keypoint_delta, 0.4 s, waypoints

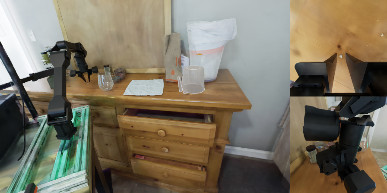R -459 330 976, -5 99 16, 96 1 28, 21. Camera 351, -5 46 89, 100 10 0

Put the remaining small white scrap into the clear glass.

R503512495495500497503500502
